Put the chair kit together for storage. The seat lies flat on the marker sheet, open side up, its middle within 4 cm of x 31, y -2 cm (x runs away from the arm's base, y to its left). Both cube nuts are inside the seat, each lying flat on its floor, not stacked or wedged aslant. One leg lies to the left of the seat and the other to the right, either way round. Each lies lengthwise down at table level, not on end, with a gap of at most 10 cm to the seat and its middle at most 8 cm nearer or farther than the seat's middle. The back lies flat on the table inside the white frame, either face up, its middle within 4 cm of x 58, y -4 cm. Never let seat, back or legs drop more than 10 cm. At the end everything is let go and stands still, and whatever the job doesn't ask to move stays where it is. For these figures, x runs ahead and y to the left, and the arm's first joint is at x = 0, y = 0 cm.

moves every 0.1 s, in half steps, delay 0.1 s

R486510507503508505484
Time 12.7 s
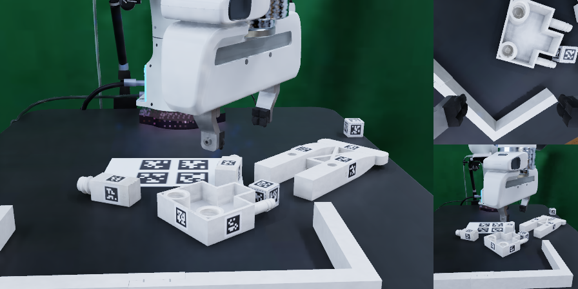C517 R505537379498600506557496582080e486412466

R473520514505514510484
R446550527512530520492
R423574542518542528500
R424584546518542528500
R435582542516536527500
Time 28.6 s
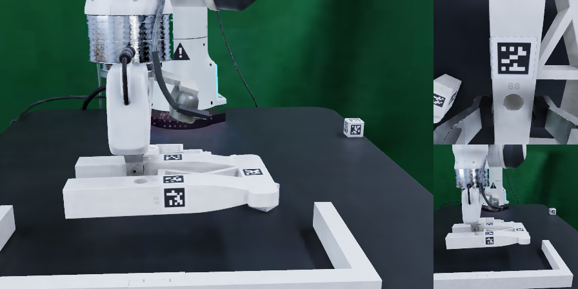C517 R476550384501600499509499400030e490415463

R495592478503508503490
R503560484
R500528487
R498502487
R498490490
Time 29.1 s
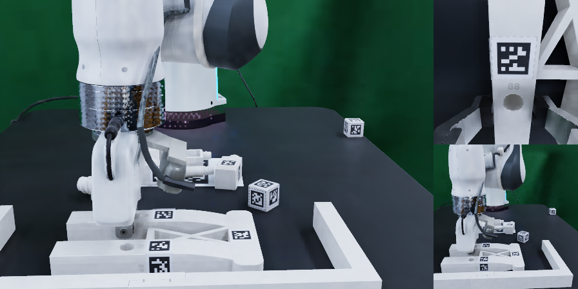C517 R475564382499600501506501400030e491426453

R497490495
R498492496
R498492499
R498494499
R500494500
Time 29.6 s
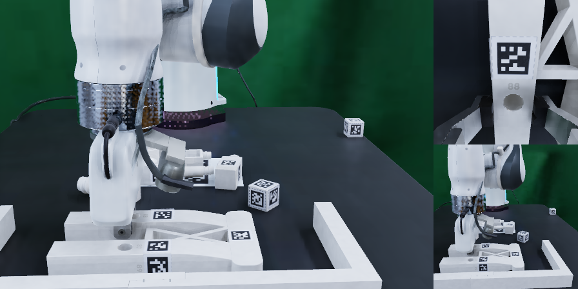C517 R475564381499600500505500400030e491426453

R499494502
R500496503
R500496503
R500496503
R500496503
R499498504
R499498504
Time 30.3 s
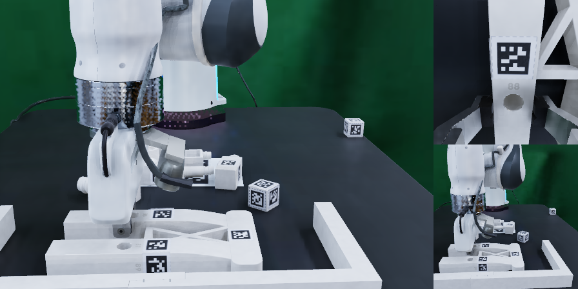C517 R475563380500600500504500400030e491425453

R499500504
R499500504
R499500504
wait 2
R500504503
R500508503
R500510503
R500512503
R502512501500500500514
R500512500500500500514
R501512498498500499511
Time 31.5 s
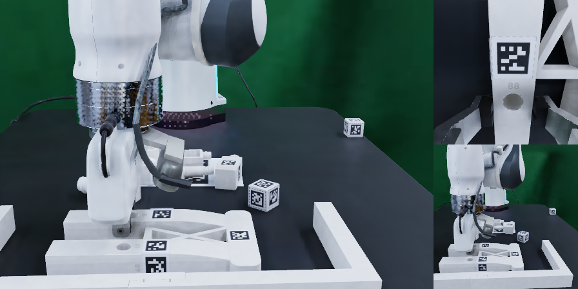C517 R475563381500600501504501400036e491425453

R501512498
R501512498
R501512498
R502484504
R501456508
R511424515500490497500
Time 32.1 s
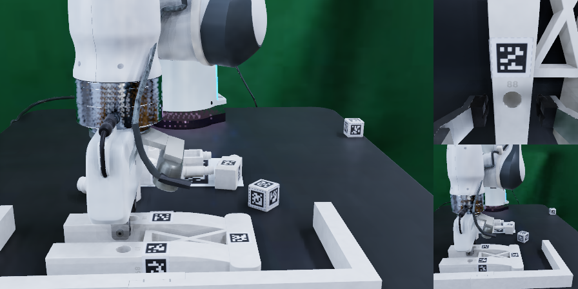C517 R475563381500600501503501400042e491425454

R523396522500484497500
R565398547503456490513
R602412571504432485513
R634444595508414481507
R648470607510404479500
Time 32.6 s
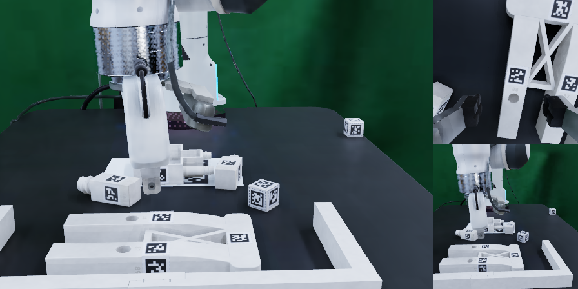C517 R485550385507600502523500403055e490416463

R641500606511406481500
R627518597513410482500
R596526576512428486500
R570528557509444489500
R535520530505466494500
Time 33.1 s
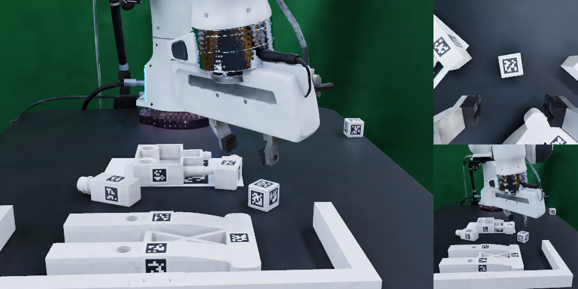C517 R511550403515598515570500429055e492411469

R512514510504480495500
R500510500503490500500
R495506496503494500500
R497506495
R497504495
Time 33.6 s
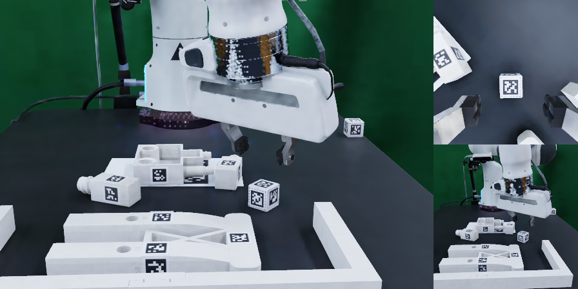C517 R514552406515597518577500436055e493411469

R498504493
R499504492
R501504493
R501504493
R501502496
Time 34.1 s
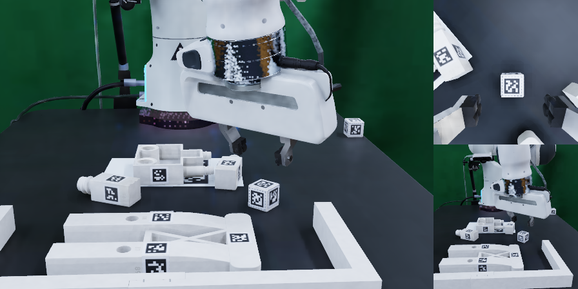C517 R514552406515597519578500437055e493412468

hold
hold
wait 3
R503512500
R506526500
R509546502
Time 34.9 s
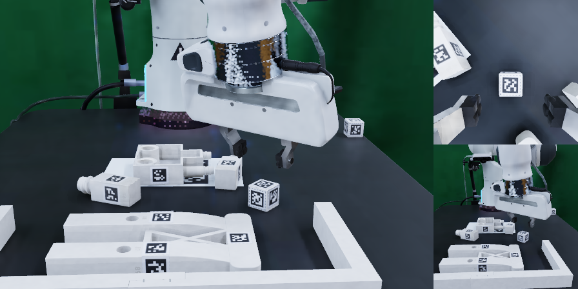C517 R514553405515597520578501438055e493413467

R512564502
R509564505
R506556508
R505536504
R503518500
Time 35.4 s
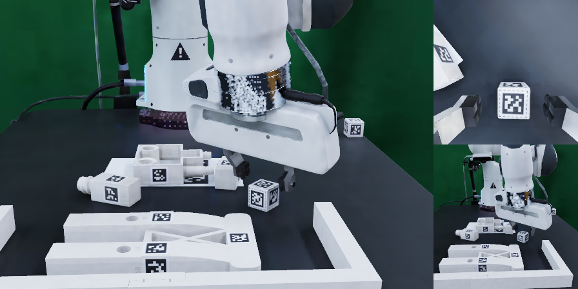C517 R515562408514597522579503439055e494417462

R502504494494502498500
R502500494494502498500
R502500494494502498500
R501500496494502498500
hold
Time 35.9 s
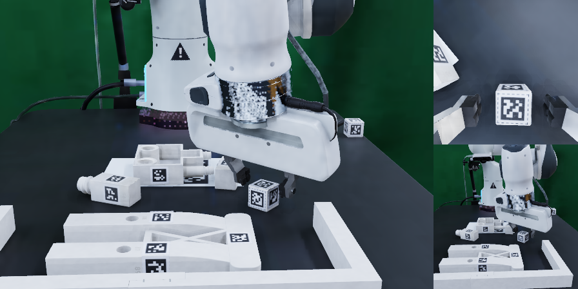C517 R516563407514597521579502439055e495418461

hold
R499502504
R499502507
R499502507
R499502507
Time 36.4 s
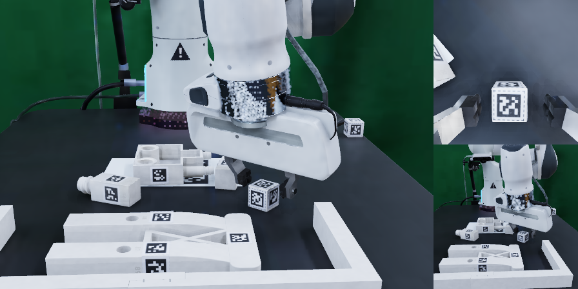C517 R516563407515597519578500438055e495418461

R499500504
hold
hold
hold
hold
R500498500500500500460
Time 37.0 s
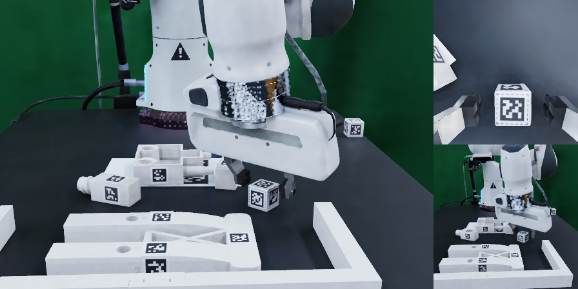C517 R516563407515597519578500438055e495418461

R500498500500500500460
R500498500500500500460
R500498500500500500472
R500498500500500500472
R500498500500500500472
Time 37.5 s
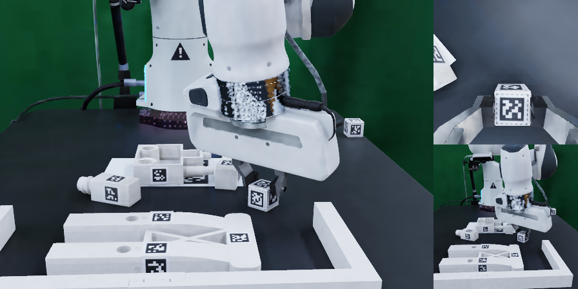C517 R516563407515597519578500438028e495417462

R499468504
R498440509
R489406517500496500490
R480378527503490500490
R440392559502468501490
R401418586502448504490
R366452615502432504490
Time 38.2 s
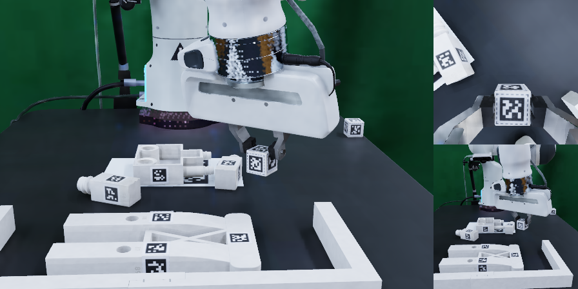C517 R513550409515597519583498445028e492410471

R348476633503424505490
R348492633505422504490
R355498629502424504490
R394512594499442502490
R430524561496460502490
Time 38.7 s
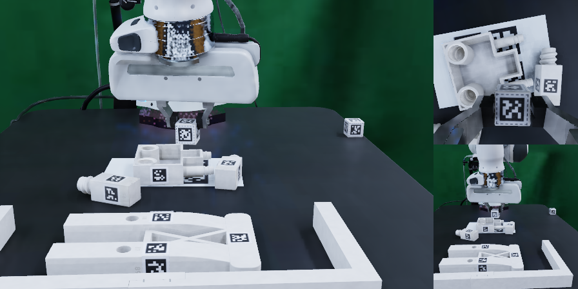C517 R487548432504597525599499488028e484402483

R464518530497478503490
R482510509497488503490
R490504497499492504490
R490502494499494504490
R490502494500494503490
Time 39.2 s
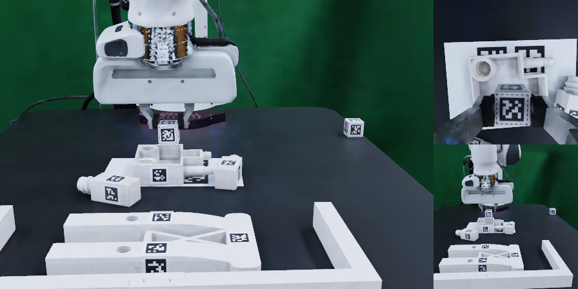C517 R482551438502597524600498499029e482402484

R491502495
R491502495
R491502495
R494502495
R497502495
